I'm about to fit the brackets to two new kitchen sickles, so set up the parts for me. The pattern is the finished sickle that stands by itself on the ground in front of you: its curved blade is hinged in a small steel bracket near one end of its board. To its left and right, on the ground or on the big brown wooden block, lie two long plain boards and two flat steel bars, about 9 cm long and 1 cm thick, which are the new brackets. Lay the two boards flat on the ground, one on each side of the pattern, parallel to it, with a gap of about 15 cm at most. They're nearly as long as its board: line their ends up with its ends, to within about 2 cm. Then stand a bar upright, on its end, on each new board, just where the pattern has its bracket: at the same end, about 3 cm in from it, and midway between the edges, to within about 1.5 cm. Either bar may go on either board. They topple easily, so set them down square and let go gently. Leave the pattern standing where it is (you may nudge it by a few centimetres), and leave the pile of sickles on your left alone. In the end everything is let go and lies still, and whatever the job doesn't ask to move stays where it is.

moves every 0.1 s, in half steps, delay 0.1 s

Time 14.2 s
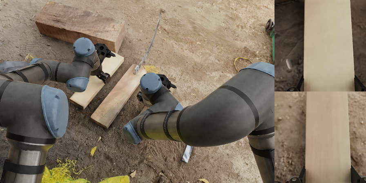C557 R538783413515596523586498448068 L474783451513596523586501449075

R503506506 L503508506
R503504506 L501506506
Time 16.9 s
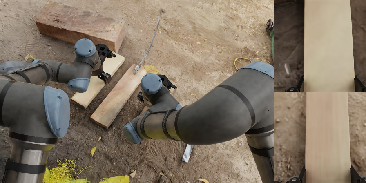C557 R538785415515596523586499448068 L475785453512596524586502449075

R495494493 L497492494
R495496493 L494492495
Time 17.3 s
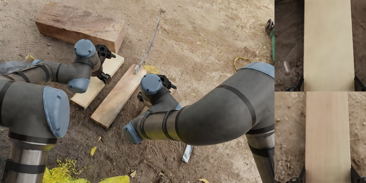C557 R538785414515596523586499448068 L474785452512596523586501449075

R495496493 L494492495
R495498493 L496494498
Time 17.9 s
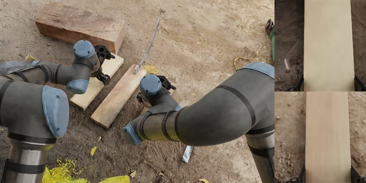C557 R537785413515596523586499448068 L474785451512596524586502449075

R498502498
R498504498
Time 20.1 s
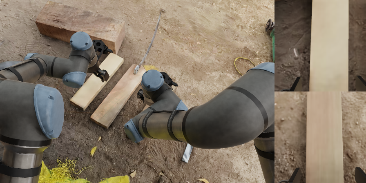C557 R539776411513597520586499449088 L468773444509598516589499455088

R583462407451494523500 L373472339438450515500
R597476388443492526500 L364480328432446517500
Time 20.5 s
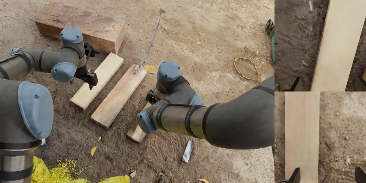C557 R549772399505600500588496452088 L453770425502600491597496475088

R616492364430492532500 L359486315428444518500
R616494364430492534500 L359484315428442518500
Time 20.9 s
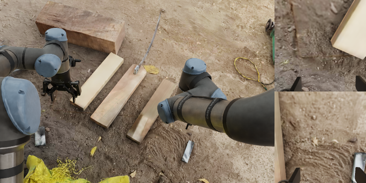C557 R562772383492595471590494457088 L436769404500592462600500500088

R581494402449496525500 L384486348440452515500
R565496421458496519500 L402488370448460514500
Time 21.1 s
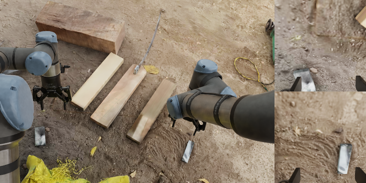C557 R568772376487590459591494459088 L428769393502586449599504511088

R546496445470498515500 L430490406463470510500
R530496465481498510500 L453492436475480507500
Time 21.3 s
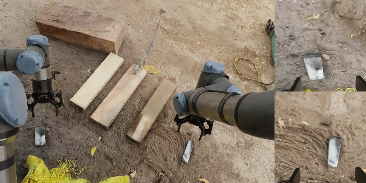C557 R572771372484586451592494460088 L422768386504580441598508518088

R518498480489500505500 L472494461485488504500
R511498489496500504500 L484496478492494501500
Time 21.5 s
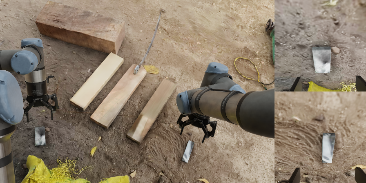C557 R573771370483584448592494461088 L420768383505578437597511521088

R507498495 L493496489
R504498498 L497496494
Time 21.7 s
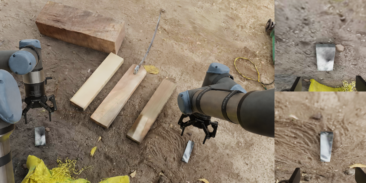C557 R574771369483584448592495461088 L419768382506577436597511522088

L498498498
hold
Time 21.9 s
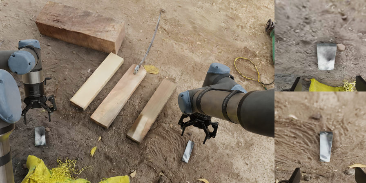C557 R574771369482583448592495461088 L419768381506577436597511522088

hold
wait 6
R498504500500500500464 L500502500500500500478
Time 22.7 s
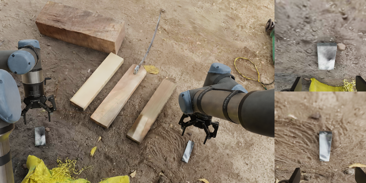C557 R574771369482583448592495461088 L419767381506576436597511522088

R498506498500500498464 L500504498500500500478
R497522494498500498464 L501518492502500500478
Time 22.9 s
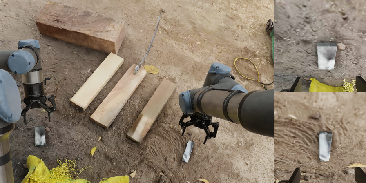C557 R574771369482583448592495461088 L419767381506576436597511522088

R495536489498500496490 L500534486
R494558485498500496473 L498552480502500500490
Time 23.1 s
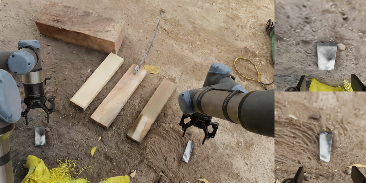C557 R574772369482583448592495460062 L419768381506577436597511522065

R494574479499500494490 L499568474
R494576479 L497572472
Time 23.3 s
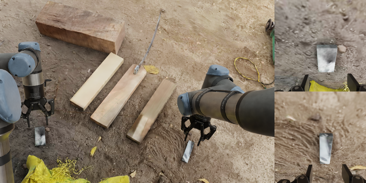C557 R574775368483583448592494460052 L419771380506577437597511522066

R496574479 L497570472
R496560481 L498558478
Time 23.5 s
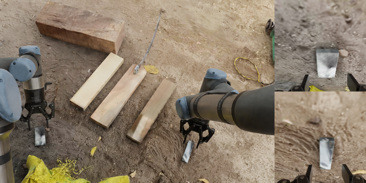C557 R573780367484584448591493460052 L419776378506577437597511522066

R498546486 L498546482
R497532490 L499532488
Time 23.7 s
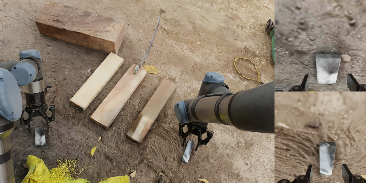C557 R573783366484584448591492460052 L419779377506577437597511522066

R499520492 L499522492
R499514494 L499514494
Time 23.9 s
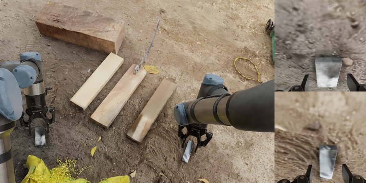C557 R573785366484584448591492460052 L419780377506577437597511522066

R500508496 L498508496
R500506498 L498506496
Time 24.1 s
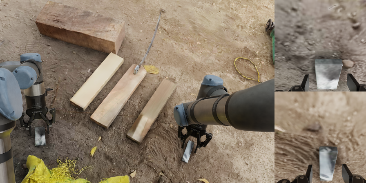C557 R573785365484584448591492460052 L419781376506577437597511522066

R500504498
R500504498
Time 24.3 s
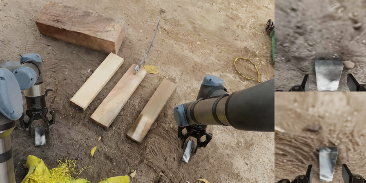C557 R573786365485584448591492460052 L419781376506577437597511522066

hold
R500500500500500500460 L500498500500500498460
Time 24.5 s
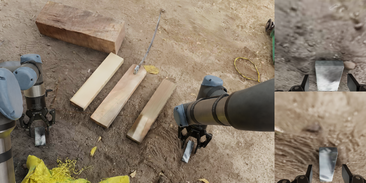C557 R573786365485584447591492460052 L419782376506577437597511522066

R500500500500500500460 L500496502500500498460
R500498500500500500460 L500496502500500498460
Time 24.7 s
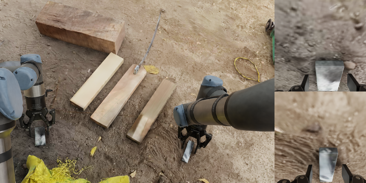C557 R573786365485584447591492460052 L418782376506577437597511522066

L502496502
R500498500500500500460 L502496502500500500460
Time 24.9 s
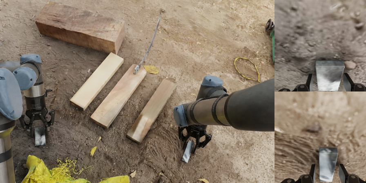C557 R573786365485584447591492460026 L419782376506577436597510522040

R500498500500500500475 L502498502500500500461
R500498500500500500478 L502498502500500500464
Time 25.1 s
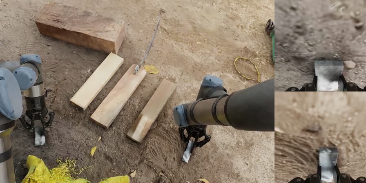C557 R573786365485584447591492460022 L419781376507577436597510522037

R500498500500500500478 L500498502500500500464
R500498500500500500478 L500498502500500500464
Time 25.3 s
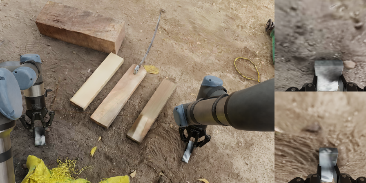C557 R573786365485584447591492460022 L419781376507577436597510522037

R500496500 L500496502
R500494502 L500494500
R500478502 L502478502
R500464504 L504462504502500500490
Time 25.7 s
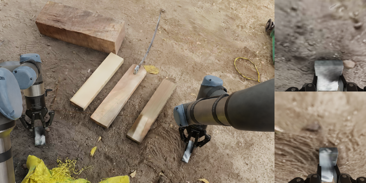C557 R573785365485584447591492460022 L419781376507577436597510522037

R496446514508494503490 L514442520510500503490
R493430525515490506490 L524430535518500504490
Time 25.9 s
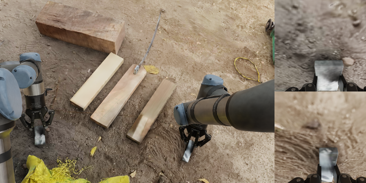C557 R573783365485584447591492460022 L419778376507577437597510522037

R489430549529478511490 L549434568531500508490
R484436569542468517490 L568442594545500509490
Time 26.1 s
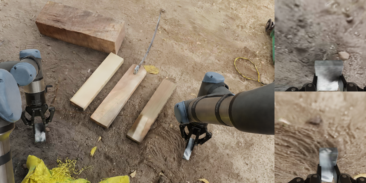C557 R573779367485585450593494463022 L421774379506580440597510523037

R480448592554456522490 L589456623557500512490
R476456608564450525490 L603466642567500513490
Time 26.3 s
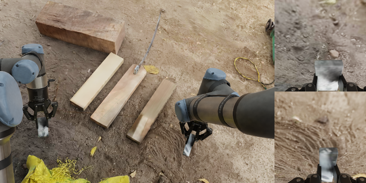C557 R572776370485588455594499467022 L424771383504584446597510523037

R473464618570444526490 L612474655573502516490
R470468625575442528490 L617478662575502516490
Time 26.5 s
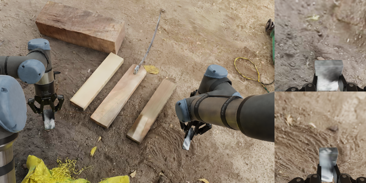C557 R570772378484593468598510480022 L431769394501592461596509525037

R470470627577440529490 L618480666577502517490
R468470629577440529490 L618480666579502517490
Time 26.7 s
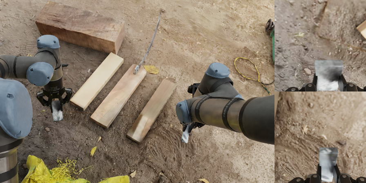C557 R568771386481596480598518494022 L438768404497597476596509525037

R468468629577440529490 L620480670579500517490
R470468629577440529490 L620482668579500517490
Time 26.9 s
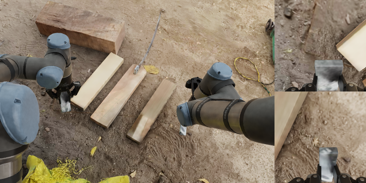C557 R566769394477597494597524510022 L445767414494599492596508526037

R470470627577440529490 L620482668579500517490
R472472628577440529490 L620482666579500517490
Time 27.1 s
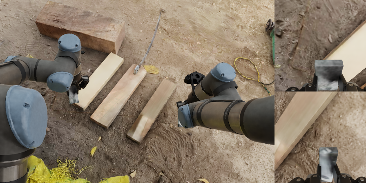C557 R564767401471595506593527526022 L452765424490599508596507528037

R472472628577440529490 L620482666577502517490
R472470628577440529490 L620480666577502517490
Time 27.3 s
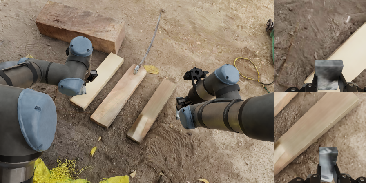C557 R562765409464592517587527542022 L459764435487596525596506528037

R470470627577440529490 L621480664577502517490
R470470627579440529490 L621480664579500517490
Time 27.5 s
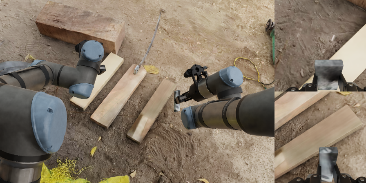C557 R560763417455586526579524556022 L467763445484590539596505528037

R470472623577442529490 L619482662577500517490
R472474622575442528490 L617484658577500515490
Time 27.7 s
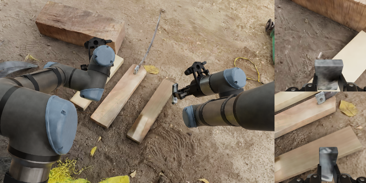C557 R558761424447578533570519569022 L474761455481582554596504529037

R476488606568450524490 L605498640569500514490
R480502592560456521490 L593510623561500513490
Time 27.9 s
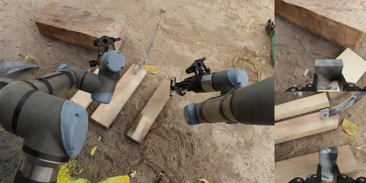C557 R556760432438569537560511579022 L481760465479572566596502529036

R487518567545468515490 L568524590545500509490
R491530547531476511490 L547534564531500508490
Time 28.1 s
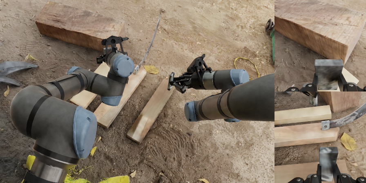C557 R555760437432562539553504585022 L486761473477563574596501529036

R497530530519486506490 L528534537520500504490
R498526516510492503490 L514530520512500503490
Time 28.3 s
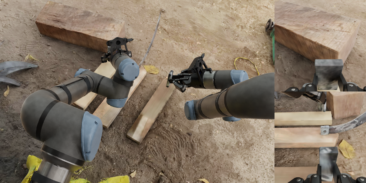C557 R554761440429558540549500587022 L489762476476558578596500529036

R501518508506496503490 L507522509506500503490
R502512504 L502516502
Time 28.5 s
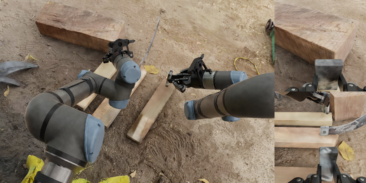C557 R554762440428557540548499588022 L490764477476556579596500529036

R502508502 L500512500
R502506502 L498508500
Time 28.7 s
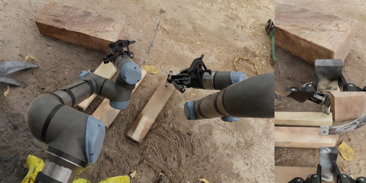C557 R554763440428557540547498588022 L490764477476556579596500529036

R502504502 L498508500
R502504500 L498506500
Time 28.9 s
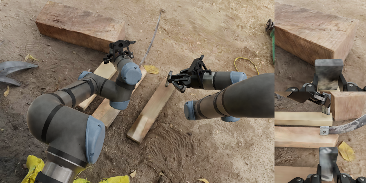C557 R554763441428556540547498588022 L490765477476556580596500529036

L498504500
hold
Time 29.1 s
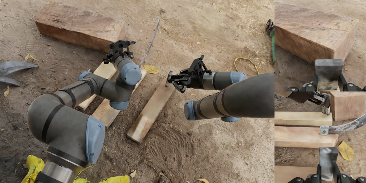C557 R554764441428556540547498588022 L490765477476556579596500529036

hold
hold
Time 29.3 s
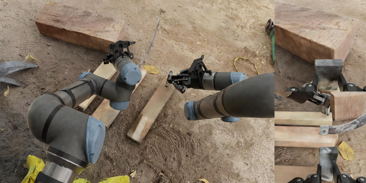C557 R554764441428556540547498588022 L490766477476556579596500529036

hold
R500502500 L500502500
R500504500 L500504500
R500506500 L500506500
R500508500 L500508500
R500508502 L500508502
R500506502 L500506502
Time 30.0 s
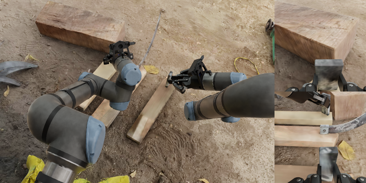C557 R554764440428556540547498588022 L490766477476556579596500529036

R500506502 L500506502498498500490
R500506502 L500506502
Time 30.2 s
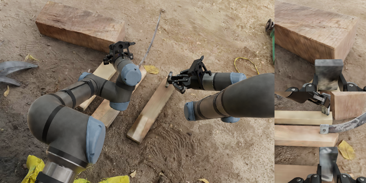C557 R554765441428556540547498588022 L490766477476556579596500529036

R502508500 L500508502
R502506500 L500506500
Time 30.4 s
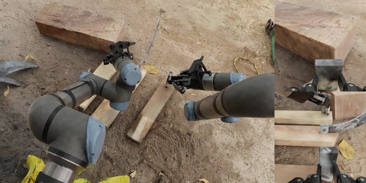C557 R554765441428556540547498588022 L490767478475556579596501530036

R502506500 L500506500
R500506500 L500506500
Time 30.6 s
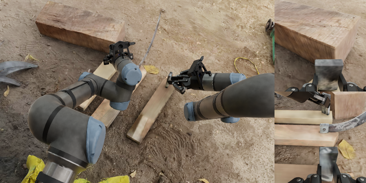C557 R554766441428556540547498588022 L490767478475556579595501530036

R500506502 L500506500
R500506502 L500506500
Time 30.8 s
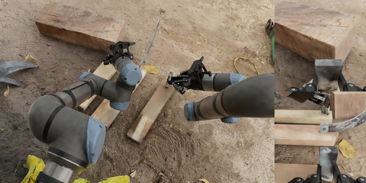C557 R554766441428556540547498588022 L490767478475556579595501530036

R500504502 L500506500
R500504500 L502504500
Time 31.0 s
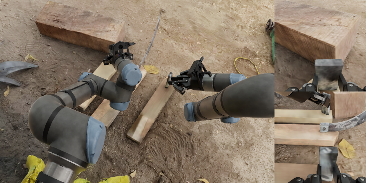C557 R554766441428556540547498588022 L490768478475556579595501530036

R500504500 L502504500
hold
